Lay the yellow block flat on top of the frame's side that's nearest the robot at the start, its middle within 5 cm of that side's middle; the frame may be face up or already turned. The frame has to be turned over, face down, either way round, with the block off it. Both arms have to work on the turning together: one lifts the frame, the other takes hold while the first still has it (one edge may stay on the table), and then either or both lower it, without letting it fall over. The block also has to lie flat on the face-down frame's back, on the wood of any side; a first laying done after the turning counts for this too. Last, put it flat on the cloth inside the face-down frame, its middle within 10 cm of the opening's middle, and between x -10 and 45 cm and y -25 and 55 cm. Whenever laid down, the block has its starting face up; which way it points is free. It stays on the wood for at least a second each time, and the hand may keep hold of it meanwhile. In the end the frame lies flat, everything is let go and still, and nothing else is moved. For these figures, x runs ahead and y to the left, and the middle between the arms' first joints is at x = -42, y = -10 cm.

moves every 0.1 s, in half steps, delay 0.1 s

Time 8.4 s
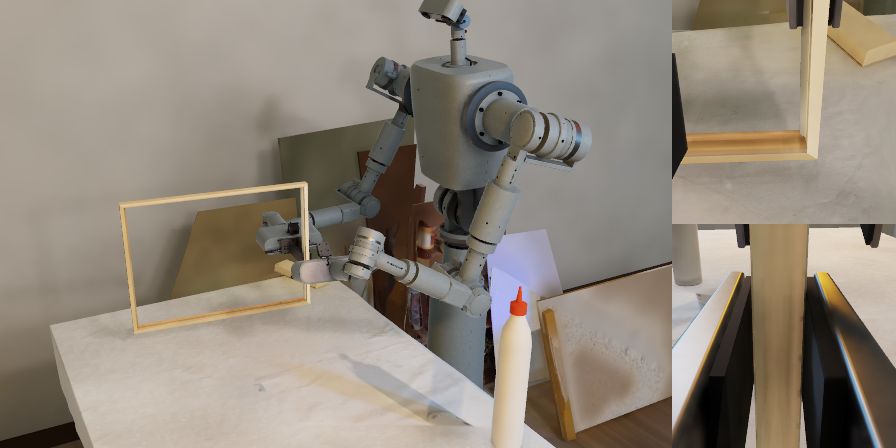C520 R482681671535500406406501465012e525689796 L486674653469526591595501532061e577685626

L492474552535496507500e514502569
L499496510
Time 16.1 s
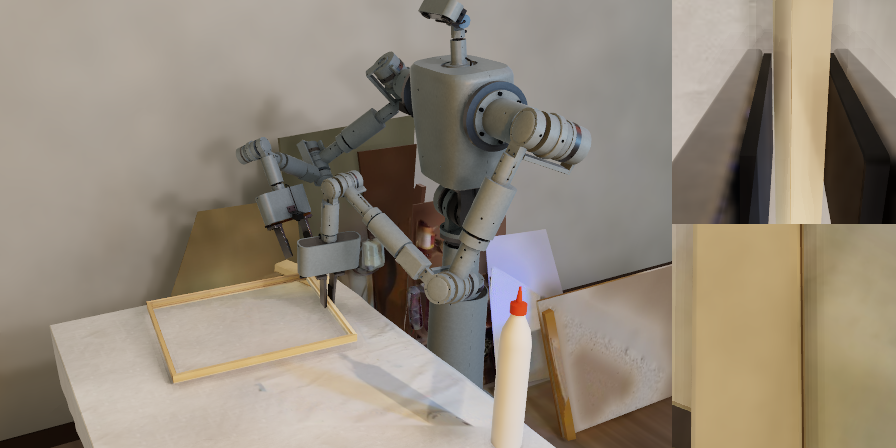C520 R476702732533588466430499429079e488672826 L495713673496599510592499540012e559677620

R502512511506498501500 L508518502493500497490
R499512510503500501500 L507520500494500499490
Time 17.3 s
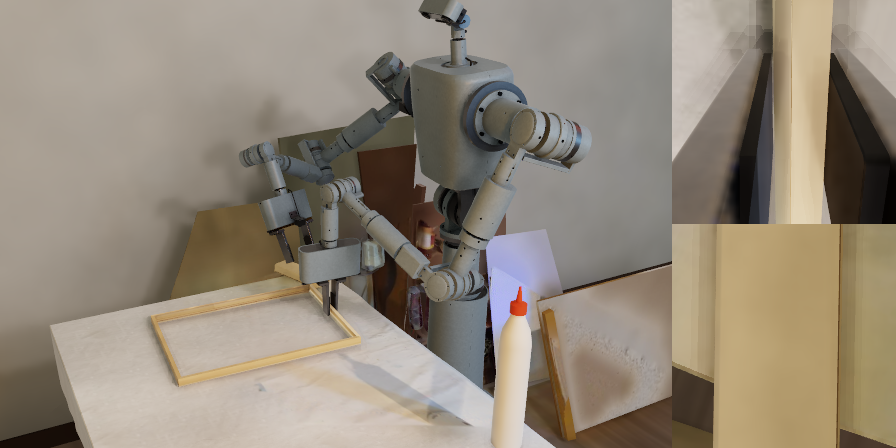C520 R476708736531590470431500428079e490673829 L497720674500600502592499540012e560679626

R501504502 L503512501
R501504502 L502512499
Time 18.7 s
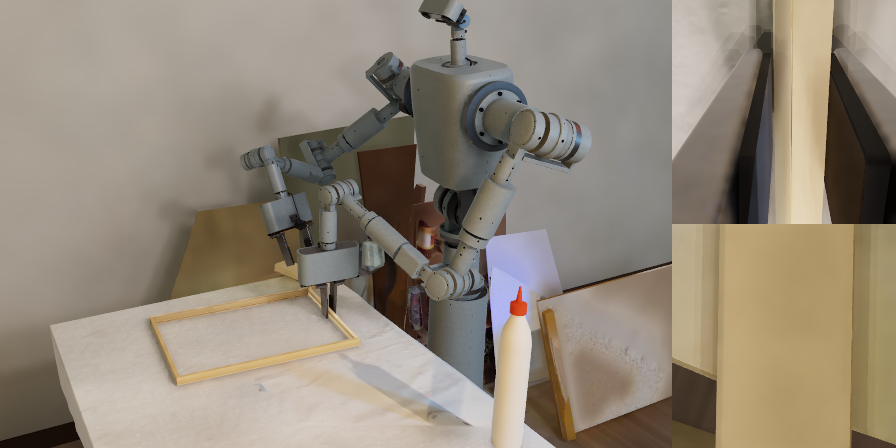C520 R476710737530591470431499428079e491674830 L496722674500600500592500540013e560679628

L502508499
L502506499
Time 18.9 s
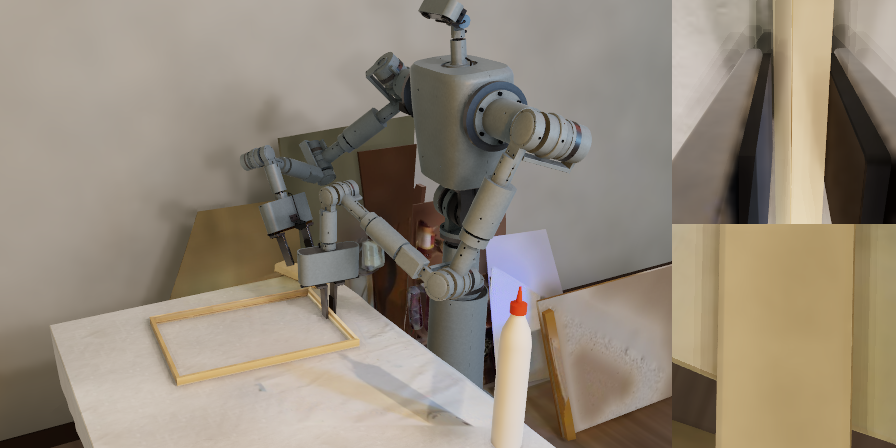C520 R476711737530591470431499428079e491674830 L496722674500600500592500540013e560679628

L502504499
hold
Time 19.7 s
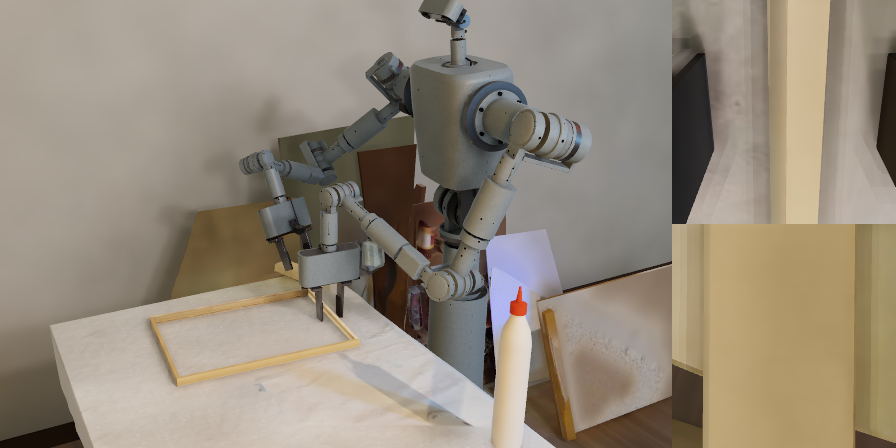C520 R475715737530591471430500428079e492674831 L496723674500600499591500541046e561679627

R502524499 L500478500
R502518499500502500496 L498474501
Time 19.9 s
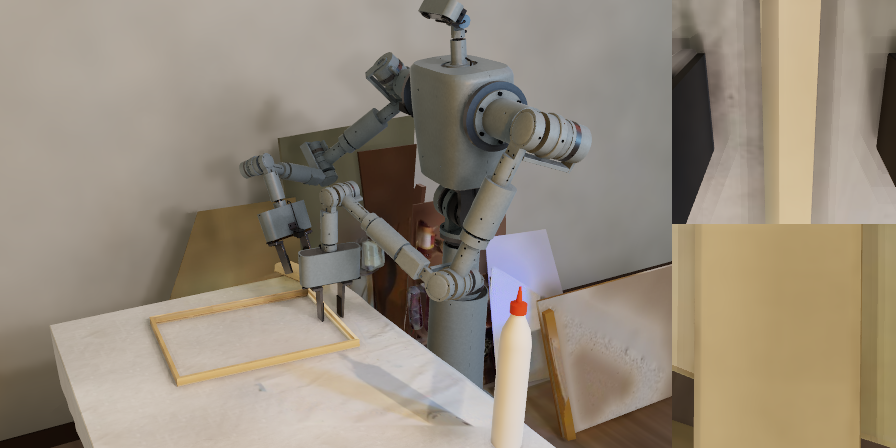C520 R475717737530591471430500428079e493675831 L497722674501600499591499541046e560679627

R500514500 L497472499
R501506502500500500460 L497472499
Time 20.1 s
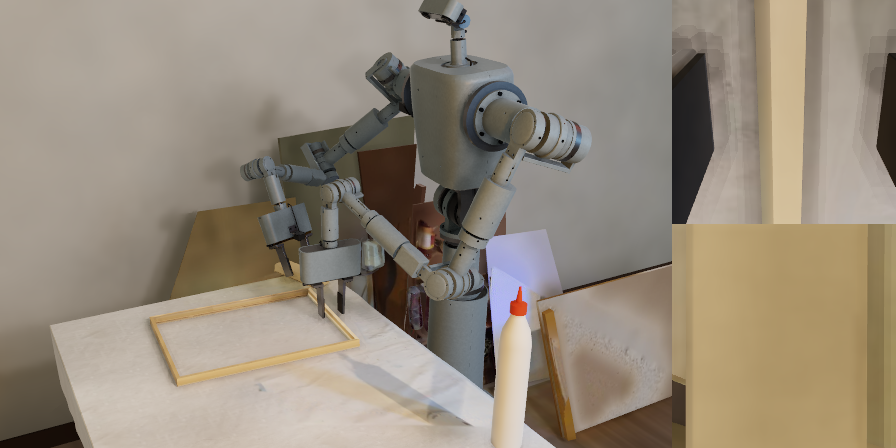C520 R476719737530591471430500429077e493675831 L497719674501600499592499540046e560678628

R501502502500500500460 L494472499
R500500500500500500460 L494474499
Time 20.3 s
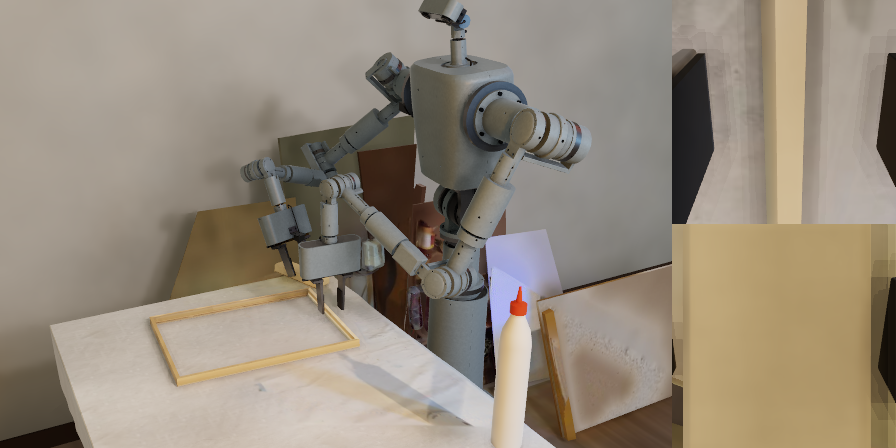C520 R476720737530591471430500429051e494675831 L497716673501600499592499540046e558677628

R500500500500500500460 L496472498
R500500500500500500460 L495472496
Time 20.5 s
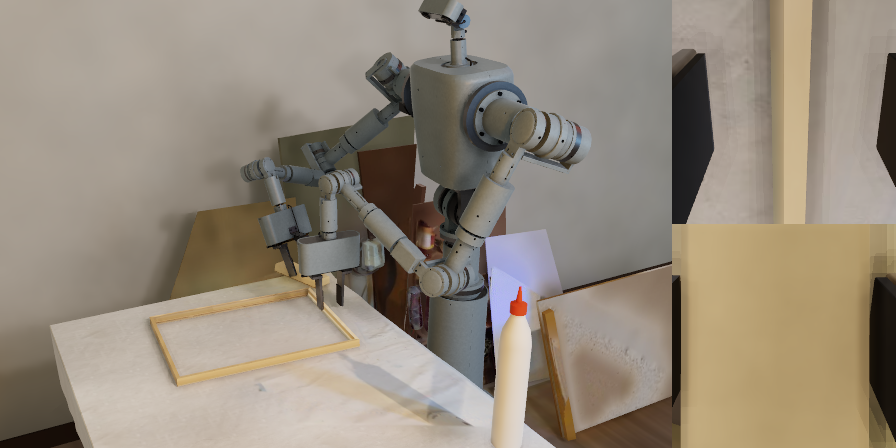C520 R476720737530591470430500429051e494675831 L497714673501600499592499540046e557677628

R500500500500500500460 L495474496
L496484498
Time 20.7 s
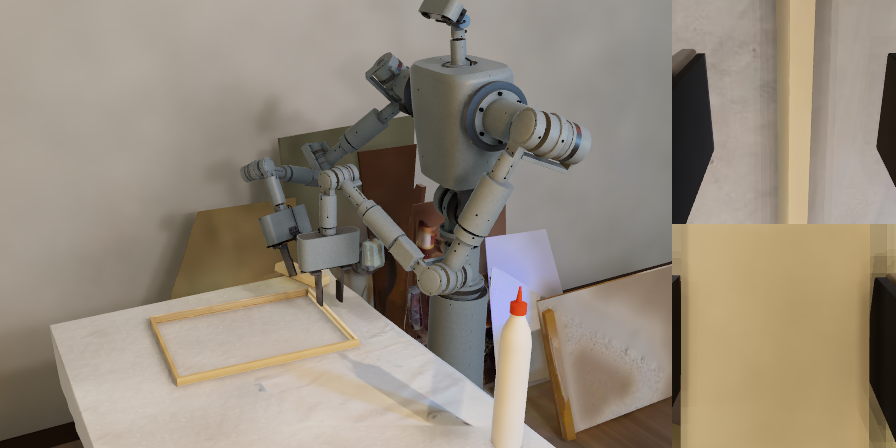C520 R476720737530591470430500429051e494675831 L496711673501600499592499540046e556676629

R500488500 L496484498
R502476499 L495478496
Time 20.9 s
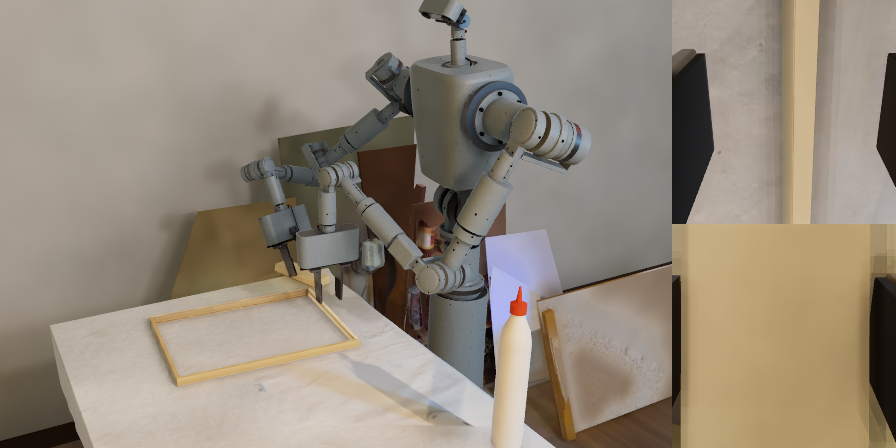C520 R476719737530591471430500429051e494675831 L496709672501600499592499540046e555675629

R502474499 L492474495e482484485
R497472499 L491474494e480482482
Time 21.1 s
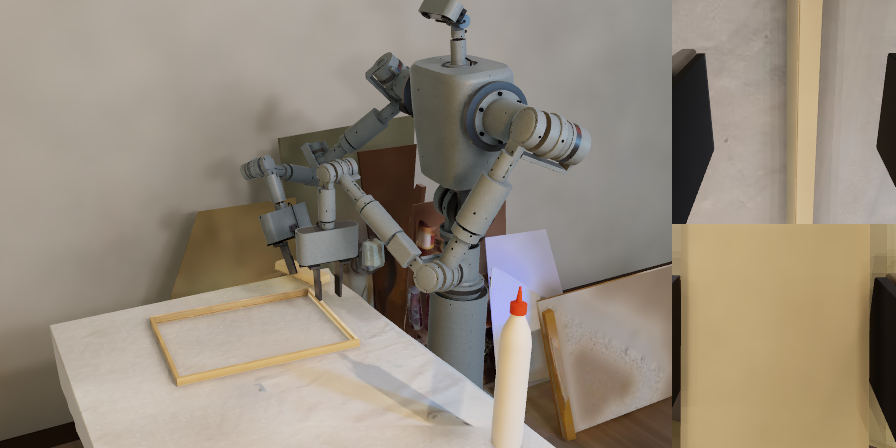C520 R476717737530591471430501429051e493675831 L495707672501600499591499540046e554674629

R497472499 L492474491
R499472498 L493474493
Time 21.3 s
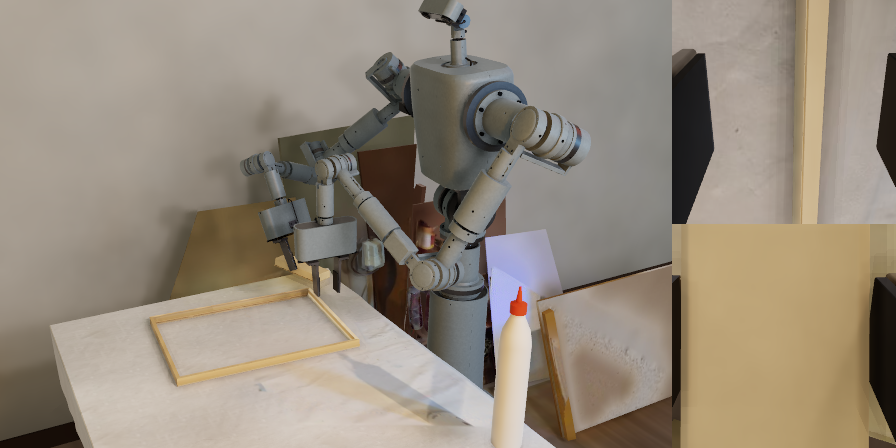C520 R476714737530591471430501429051e492674831 L495704671501600499591499540046e552672627

R499472498 L490474492
R499472498 L490476492
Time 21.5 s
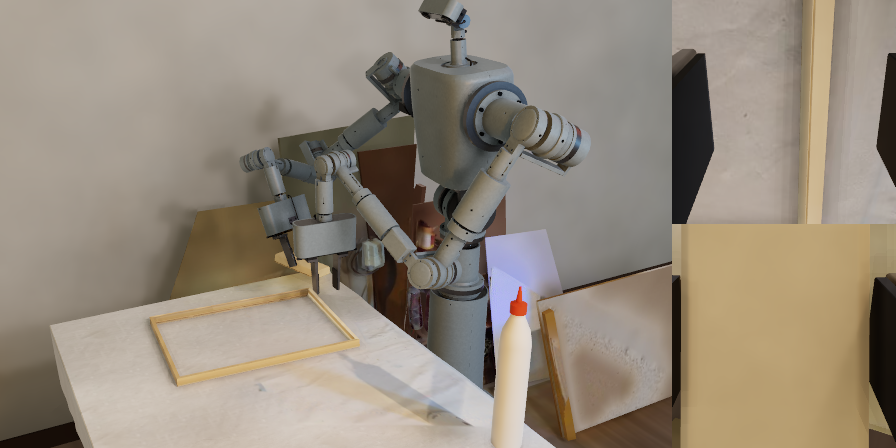C520 R476712738530591471430501429051e491674830 L494701670501600499591499540046e550671627

R499484498 L495486496e489488486
R499496498 L497496499e493492485
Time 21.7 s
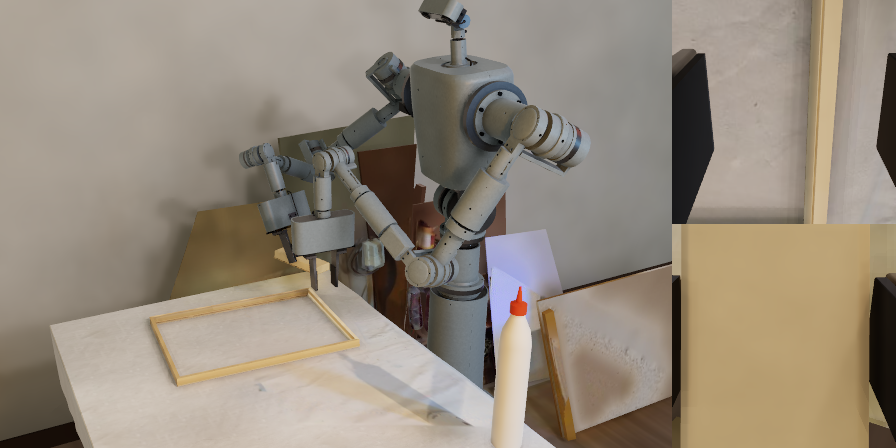C520 R476709738530591471430501429051e490673830 L493699670501600499591499541046e549670626

hold
hold
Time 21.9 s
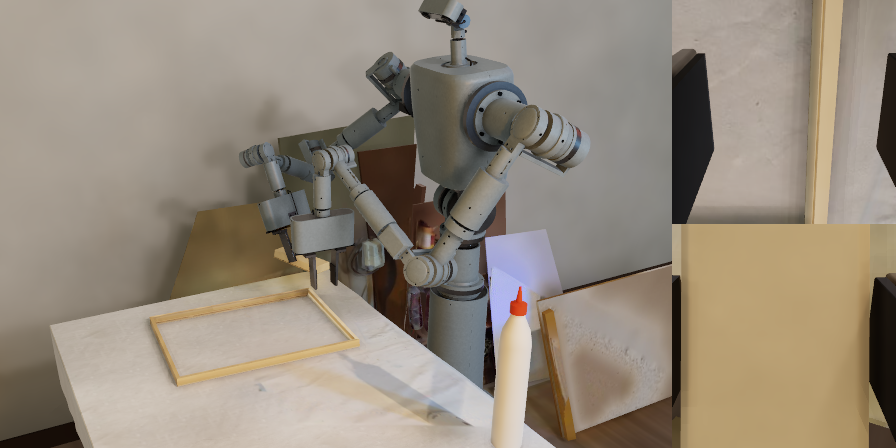C520 R476709737530591471430501429051e490673830 L493698670501600499591499541046e548669625

hold
L488480488e488488496
L457432461e456456490
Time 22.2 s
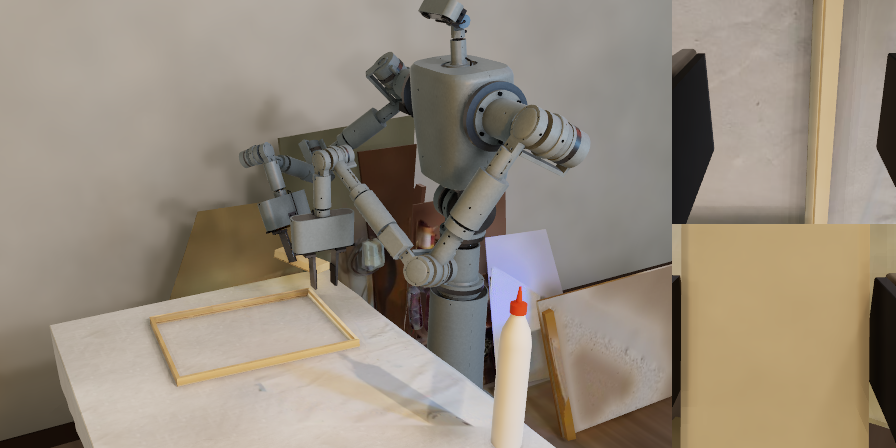C520 R476709737530591471430501429051e490673830 L493698669501600499591499540046e547668625

L431378437498498501500e427418484
L424346430e415396484
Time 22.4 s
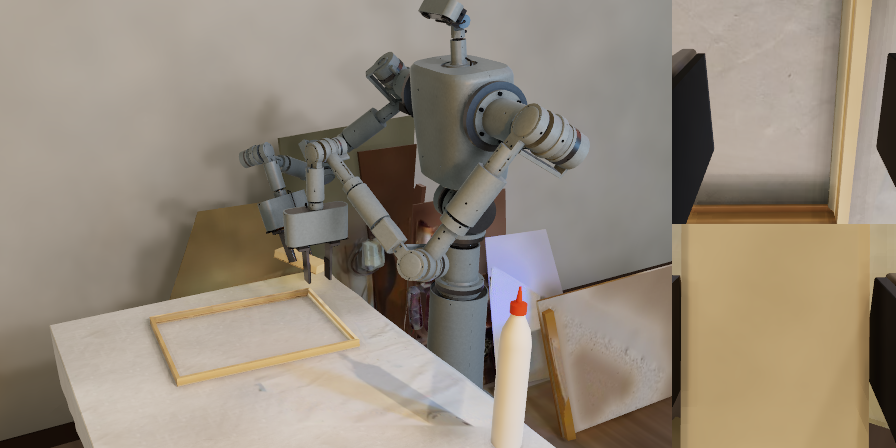C520 R476709737530591471430501429051e490673830 L487689664502600499591499541046e542663624

L440350445502502503500e427398489
L466392467e454428493
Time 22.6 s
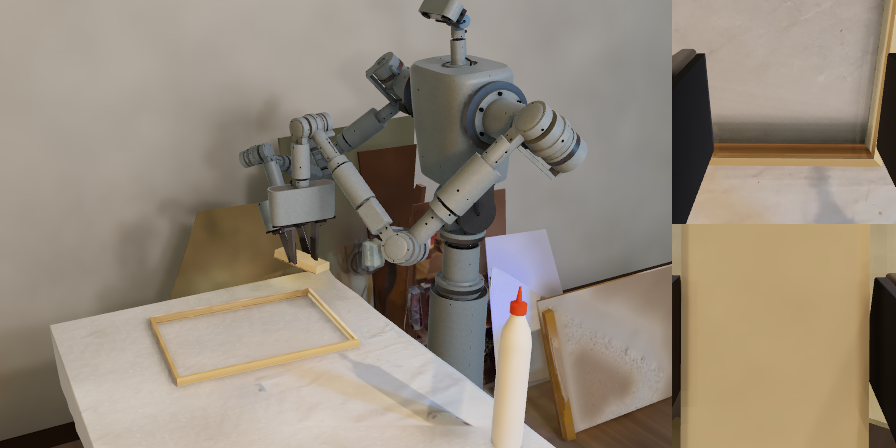C520 R476709737530591471430501429051e490673830 L480673656501600499591500541046e534653622

L485456488e482468497
L496492498
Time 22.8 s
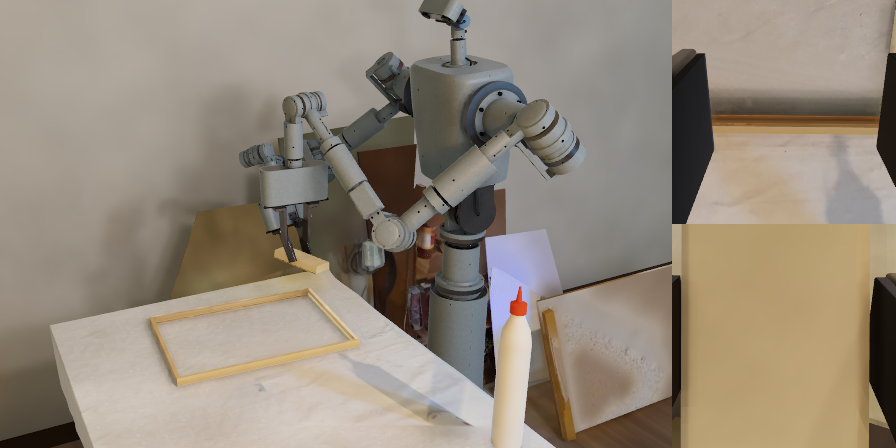C520 R476709737530591471430501429051e490673830 L477663653500600499591500541046e529646621

hold
hold
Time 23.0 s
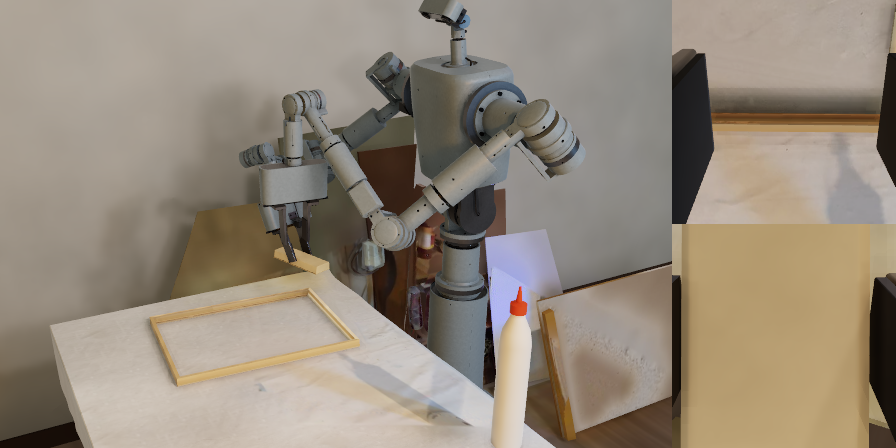C520 R476709737530591471430501429051e490673829 L477663653500600499591500541046e529645621

hold
R503502482500504500490e502504487
R512510432499512498490e503512451
R526516371499520498490e509518408
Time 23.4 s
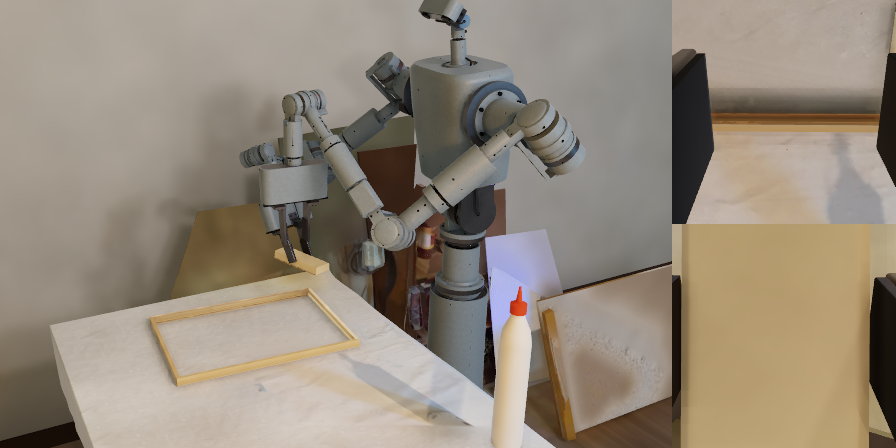C520 R476709734529591470427501431051e490674826 L477663653500600499591500541046e529645621

R544514327498526497490e517520372
R561506302496530498490e528514356
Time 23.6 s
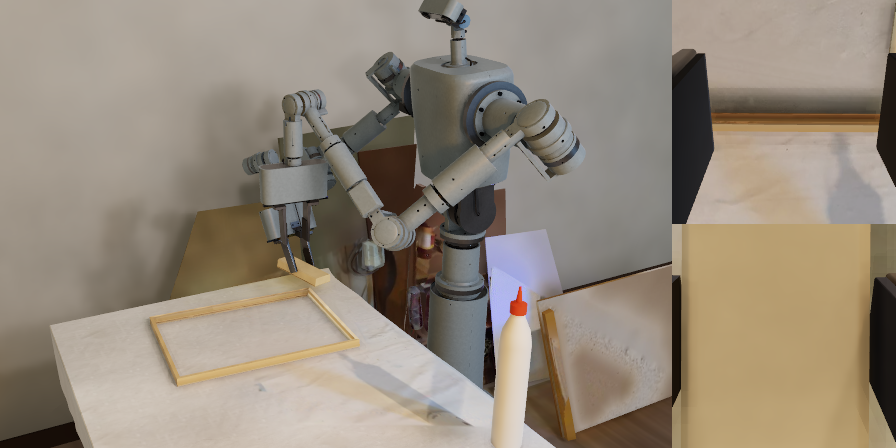C520 R479711718527591467421501439051e491676816 L477663653500600499591500541046e529645621

R579494296496528498490e538506352
R584484316493524497490e543498363
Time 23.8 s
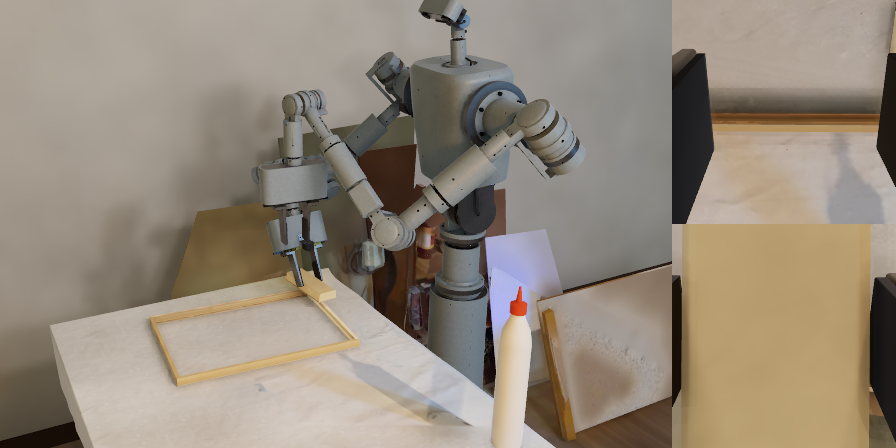C520 R485712696523590463414501449051e495677800 L477663653500600499591500541046e529645621

R575478355493518500490e541494395
R551484415497510499490e527494437
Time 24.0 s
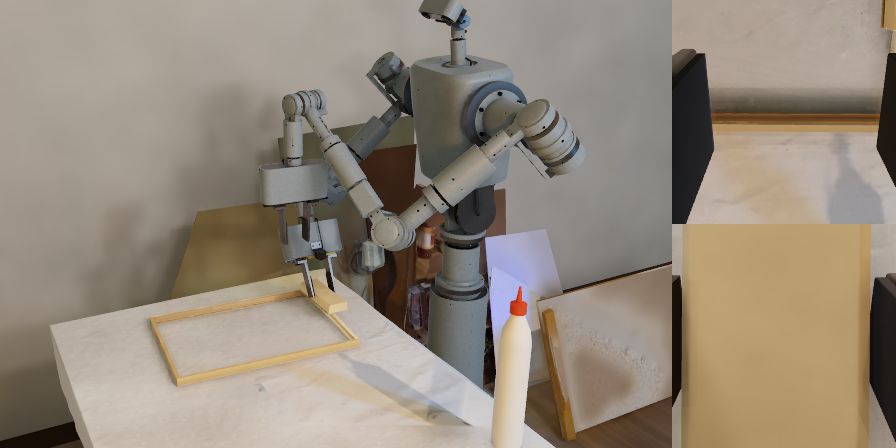C520 R494710678520589458410500457051e499677787 L477663653500600499591500541046e529645621

R522492467e510496475
R504498495
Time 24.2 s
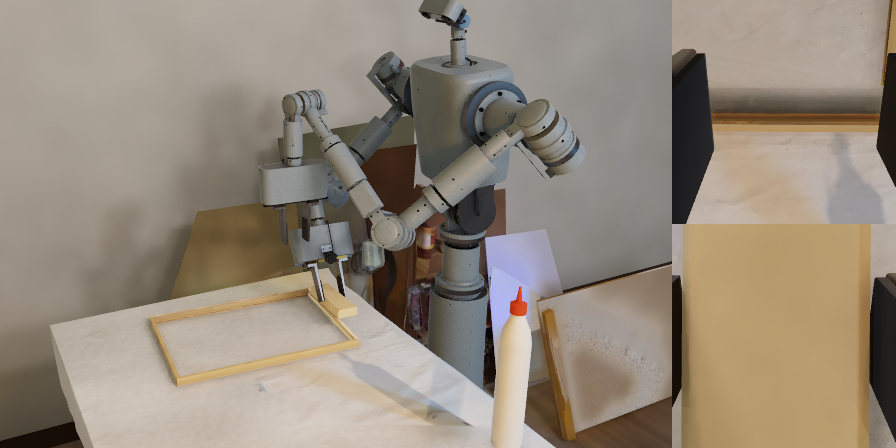C520 R499708671519588457409500459051e501676781 L477663653500600499591500541046e529645621

hold
hold
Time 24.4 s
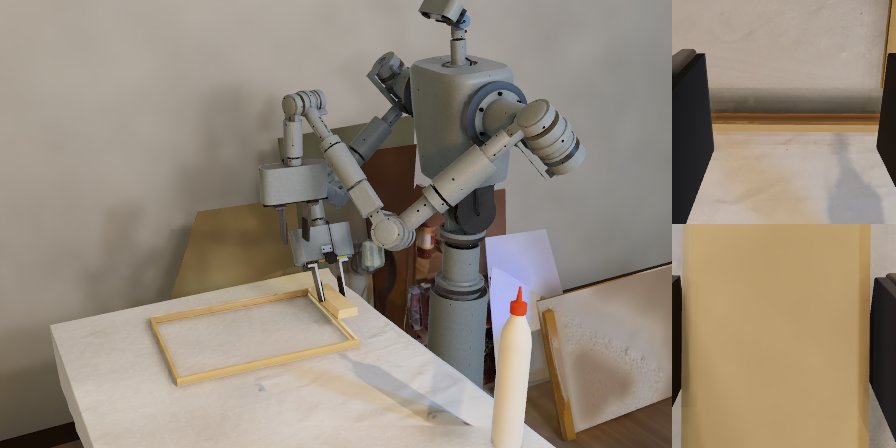C520 R499708670519588457409500460051e501676781 L477663653500600499591500541046e529645621

hold
R500512500
R500522500
R500524500
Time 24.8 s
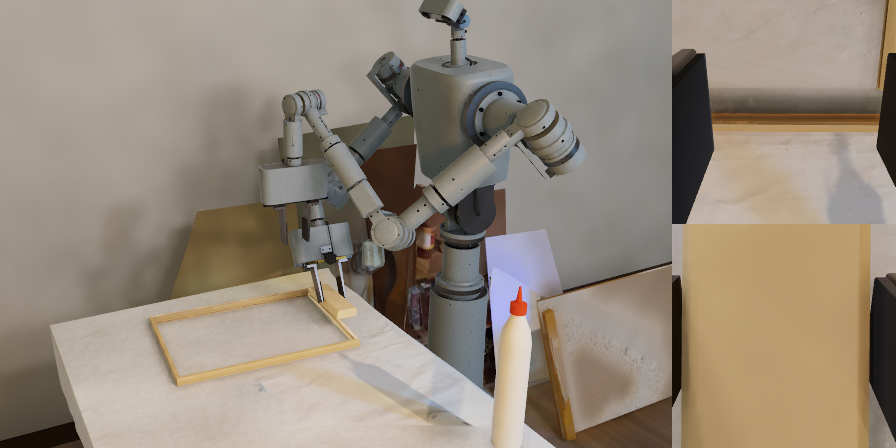C520 R498709670519588457408500460051e501676781 L477663653500600499591500541046e529645621

R500526500
R500520500
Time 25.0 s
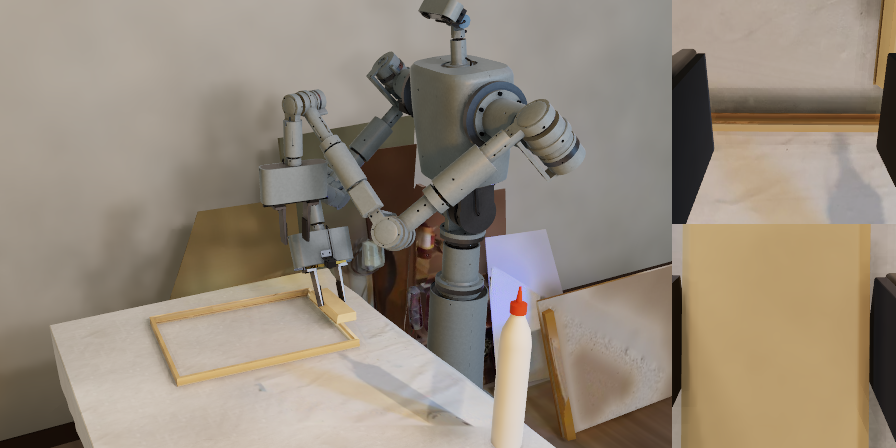C520 R498712670519588457408500460051e502677782 L477663653500600499591500541046e529645621

R501514502
R501508502
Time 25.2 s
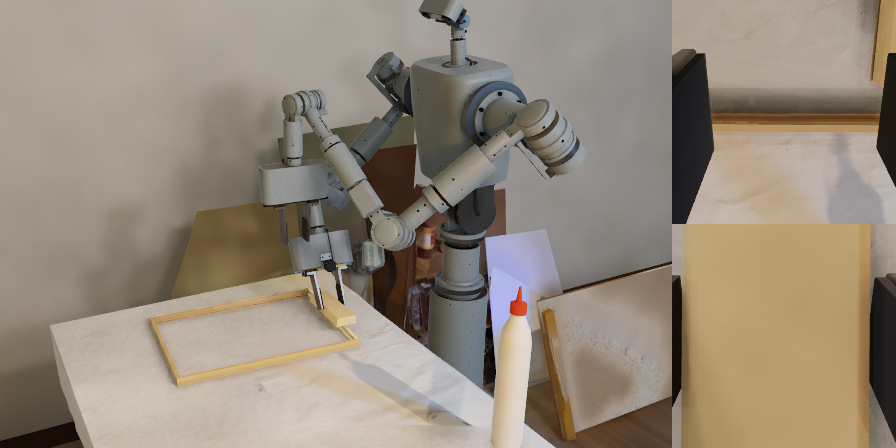C520 R498713670519588457408500460051e503677782 L477663653500600499591500541046e529645621

R500508500
R500506500
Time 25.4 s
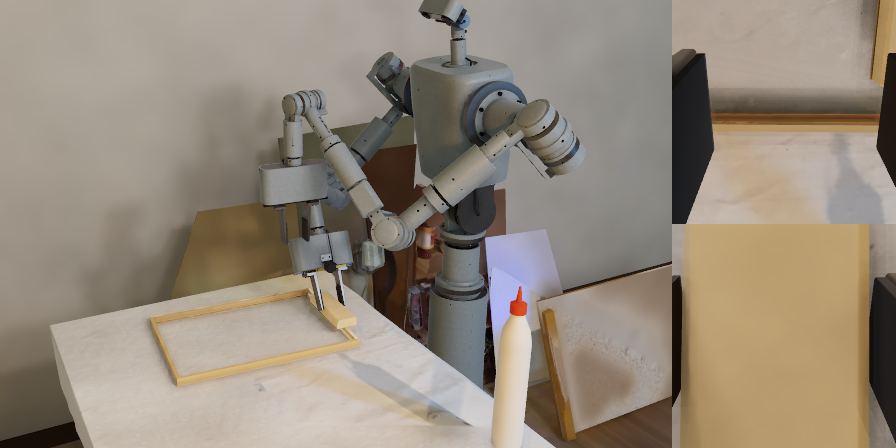C520 R498714670519588456408500460051e503677782 L477663653500600499591500541046e529645621

hold
hold
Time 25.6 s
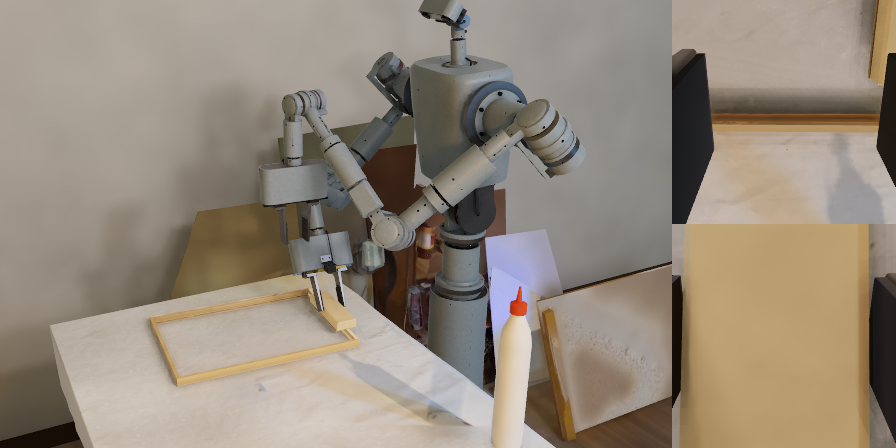C520 R498714670519588456408500460051e503678783 L477663653500600499591500541046e529645621

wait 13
R497490499
R494480499
R486482497
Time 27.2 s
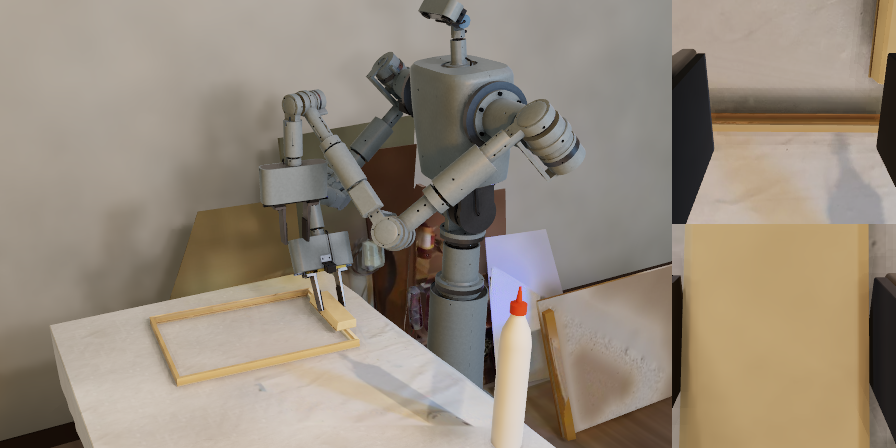C520 R498714670519588457408500460051e503677782 L477663653500600499591500541046e529645621

R479486492
R476492491
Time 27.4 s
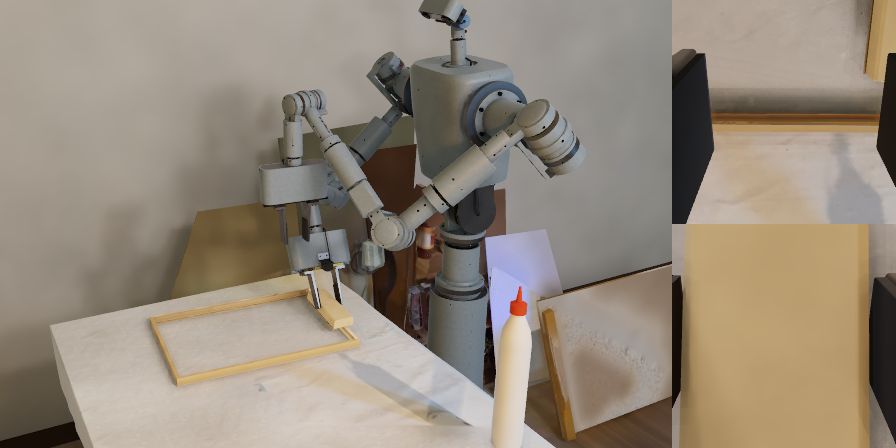C520 R496713670519589457408500460051e501676782 L477663653500600499591500541046e529645621

R473494491
R474498492
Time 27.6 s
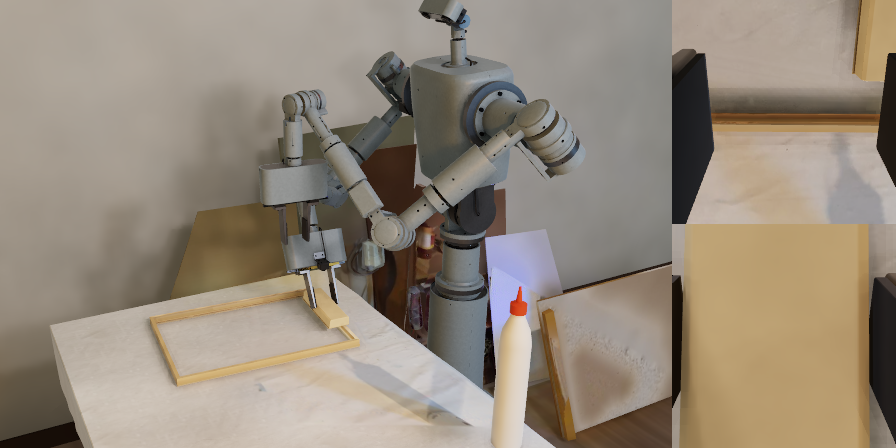C520 R493712669519589458408500460051e500675781 L477663653500600499591500541046e529645621

R476498491
R475498490500502500490
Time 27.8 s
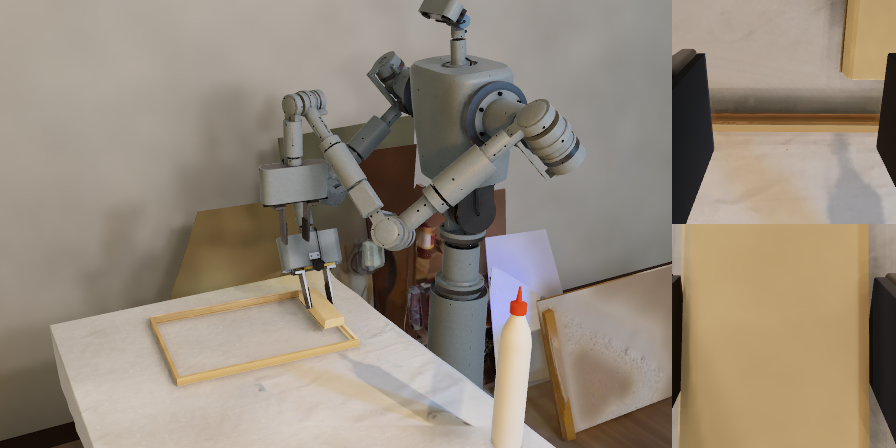C520 R489712668519589458408500460051e498674780 L477663653500600499591500541046e529645621

R473498491498504501490
R474500492500506500490
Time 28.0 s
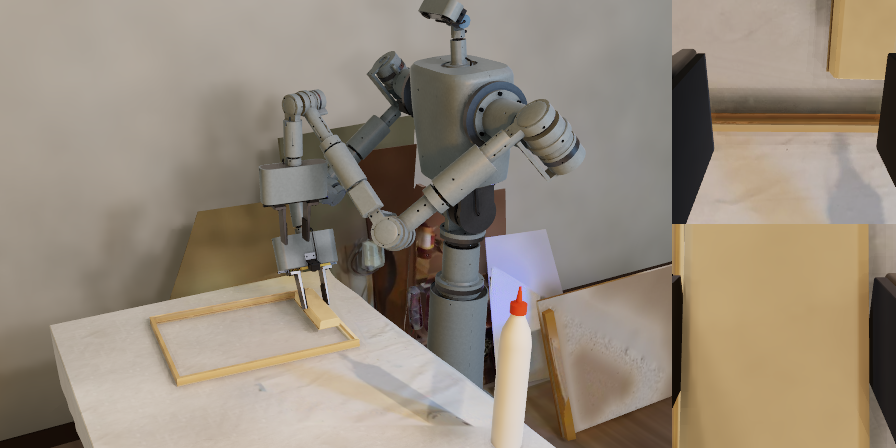C520 R487712667518589457408500461051e498673779 L477663653500600499591500541046e529645621

R474500492500508500490
R475498490500508500490
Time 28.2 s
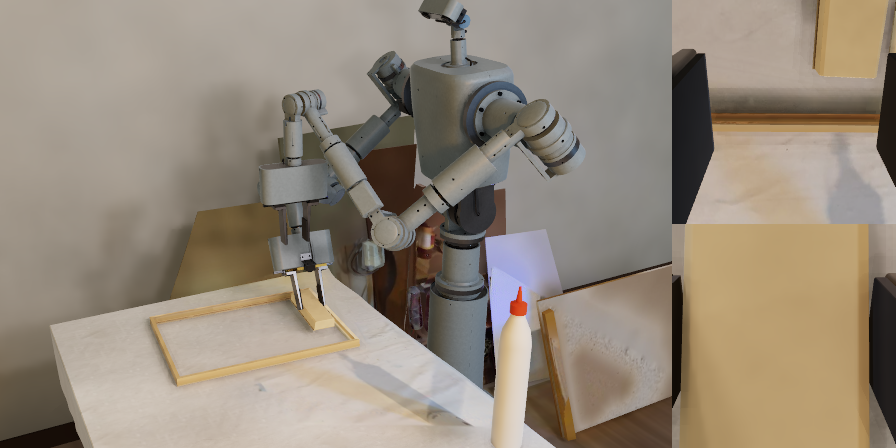C520 R485712667517589457407500463051e497672778 L477663653500600499591500541046e529645621

R476500491500508500490
R476500491500510500490
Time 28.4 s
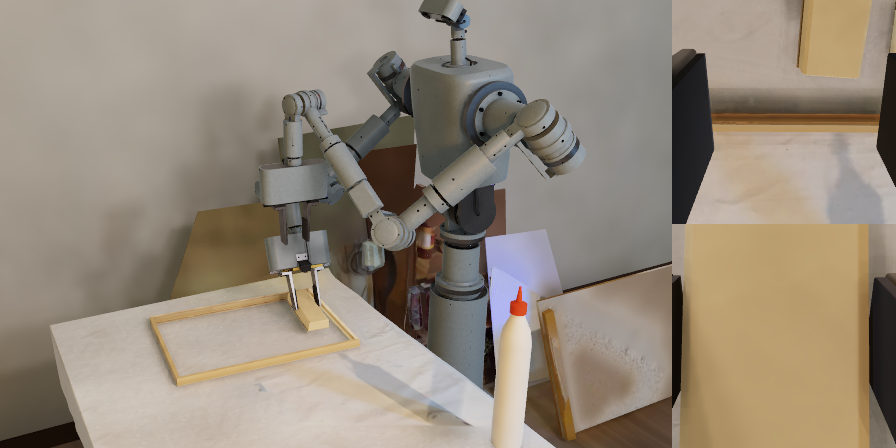C520 R482712666516588456406500466051e497672778 L477663653500600499591500541046e529645621

R474500492500510500490
R473500491500510500490
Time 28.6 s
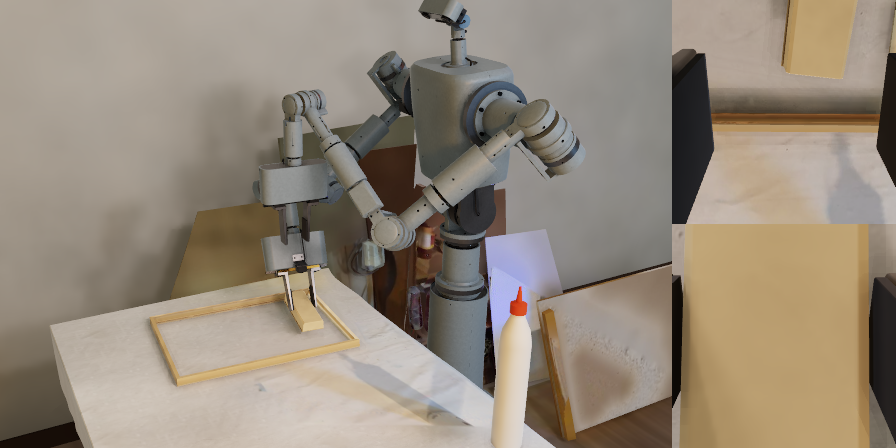C520 R479712664514588455404500471051e496671777 L477663653500600499591500541046e529645621

R476500491501510502490
R476500491501510502490
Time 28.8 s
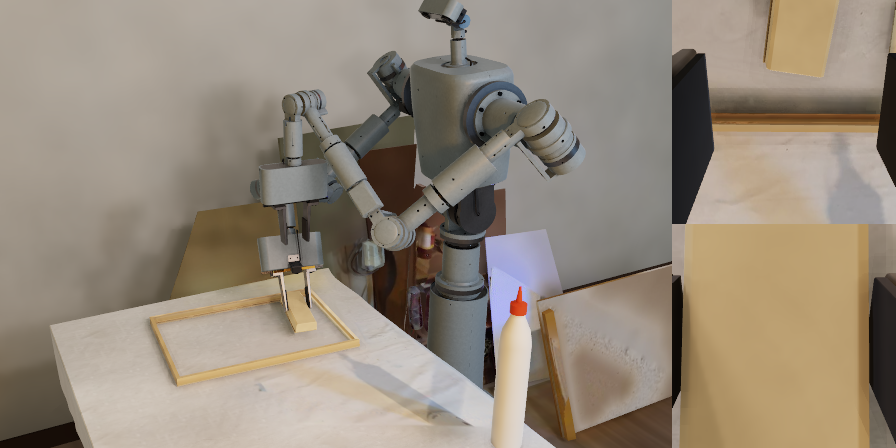C520 R476712664512589455403500474051e496670776 L477663653500600499591500541046e529645621

R474500492500510500490
R474502492500508500490
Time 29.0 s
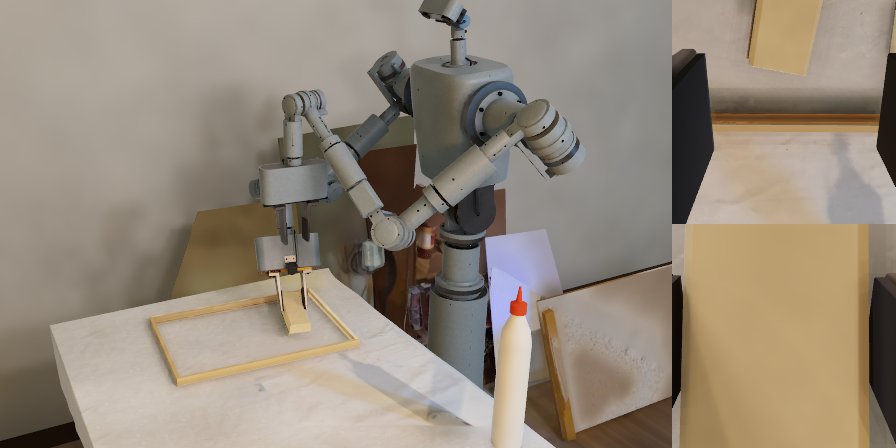C520 R474712663510589455403500478051e495670776 L477663653500600499591500541046e529645621

R475502490500508500490e507496484
R476504491500506500490e507496484
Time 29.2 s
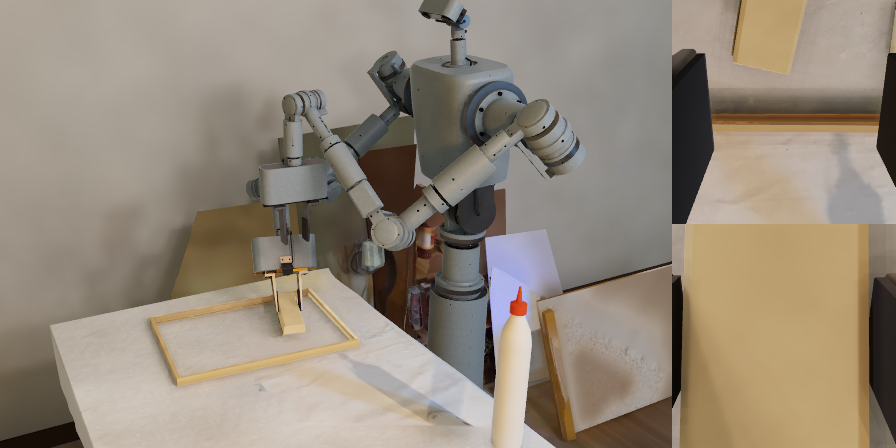C520 R471712662508589455402500481051e495669775 L477663653500600499591500541046e529645621

R478506490499504498490
R476508491500504500490
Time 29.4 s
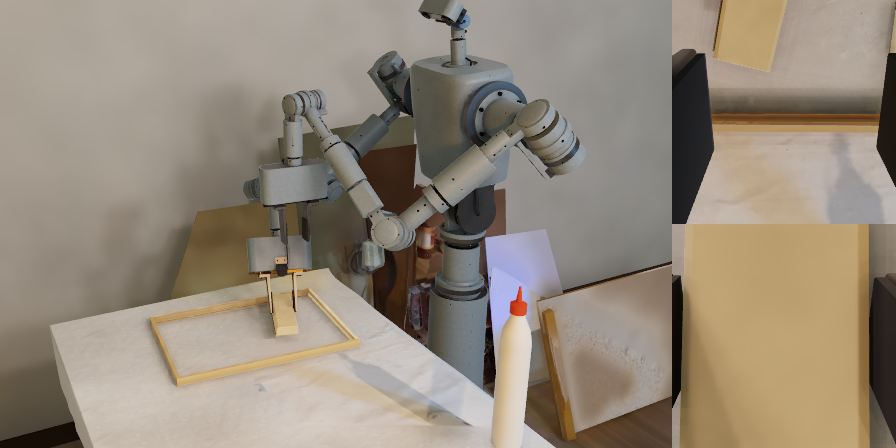C520 R468713661507589455401500483051e496669773 L477663653500600499591500541046e529645621

R477510493
R481512493
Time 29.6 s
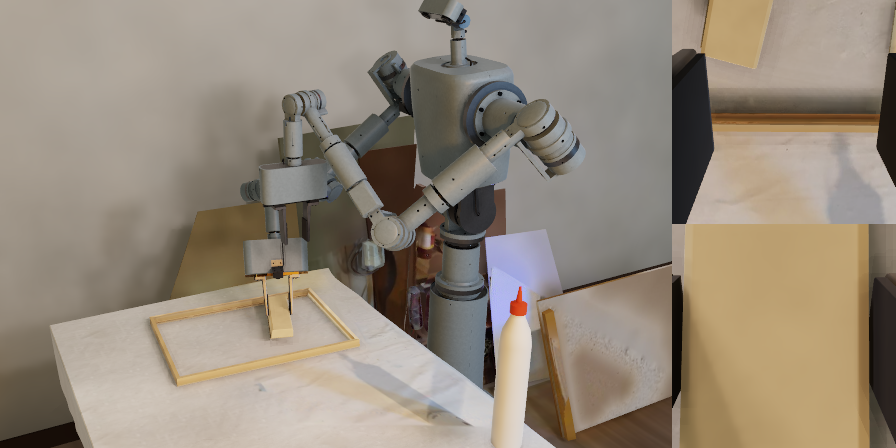C520 R465714660507589455401500485051e495668772 L477663653500600499591500541046e529645621

R481514493
R485518495
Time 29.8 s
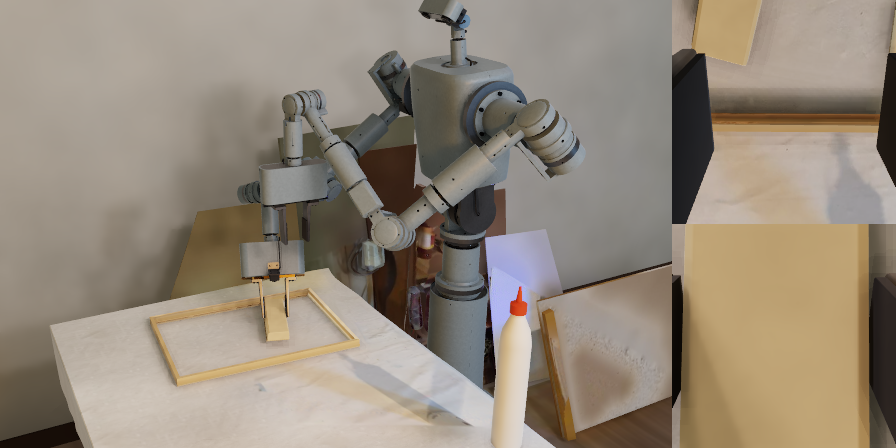C520 R463716660506589455401499485051e495667772 L477663653500600499591500541046e529645621

R486518497
R491516496
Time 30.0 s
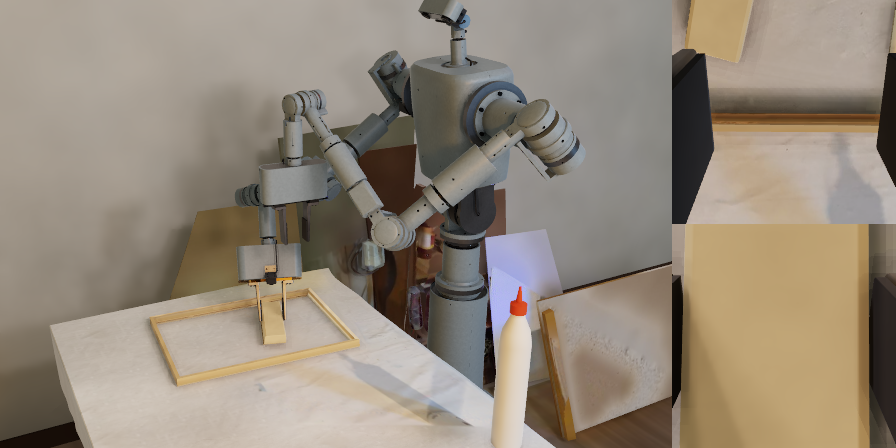C520 R461718659506589455401499485051e494666771 L477663653500600499591500541046e529645621

R496514498
R499506498500500500525
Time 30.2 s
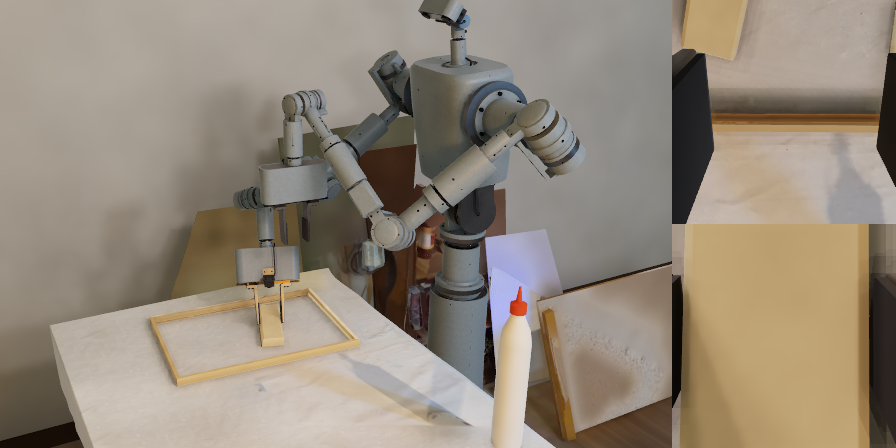C520 R460719658507589454401500485051e494666771 L477663653500600499591500541046e529645621

R500502500502500499525
R500500500500500500518
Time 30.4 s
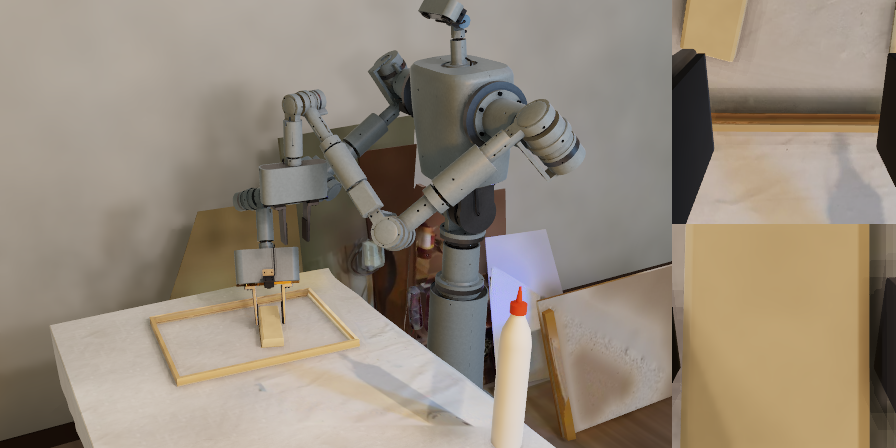C520 R460719658507589454401500485066e494666771 L477663653500600499591500541046e529645621

hold
hold
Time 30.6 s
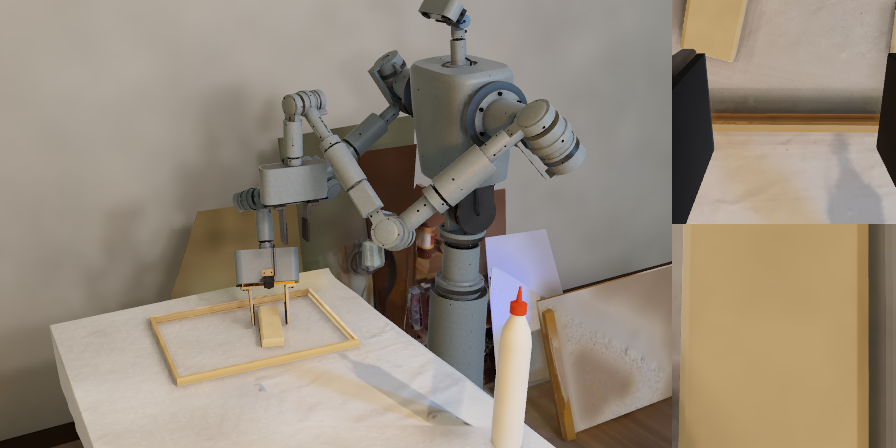C520 R460719658507589454401500485075e494666770 L477663653500600499591500541046e529645621

hold
R499490506
R499478510
R497476511e503502501
